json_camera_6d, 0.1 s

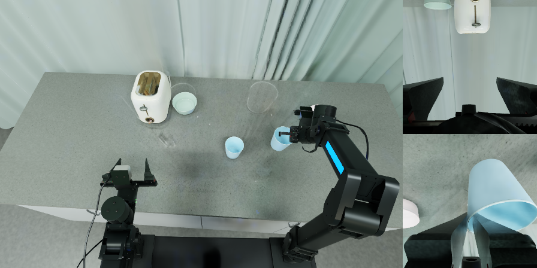R 352 7 852, -7 2 100, -99 -8 -7, 6. L -224 92 727, -1 -82 57, -100 1 -1, 83. Camera 923, -2 -49 -87
{"right": {"position": [0.352, 0.007, 0.852], "rotation": [-0.078, 0.997, -0.028, -0.994, -0.080, -0.072], "gripper": 0.006}, "left": {"position": [-0.224, 0.092, 0.727], "rotation": [-0.004, 0.570, 0.822, -1.000, 0.008, -0.010], "gripper": 0.083}}

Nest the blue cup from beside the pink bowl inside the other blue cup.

{"right": {"position": [0.323, 0.001, 0.848], "rotation": [-0.017, 1.000, -0.024, -0.994, -0.020, -0.105], "gripper": 0.000}, "left": {"position": [-0.224, 0.092, 0.727], "rotation": [-0.004, 0.570, 0.821, -1.000, 0.008, -0.010], "gripper": 0.083}}
